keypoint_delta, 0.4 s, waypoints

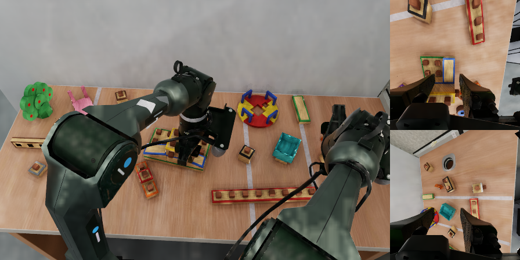R 286 564 347, 18 88 44, -9 46 -88, 53. L -8 637 400, -3 100 0, -25 -1 -97, 52. Camera 712, 0 81 58, 100 0 0

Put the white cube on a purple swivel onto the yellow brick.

R524526479506512487452505490 L499490499499499496503499504
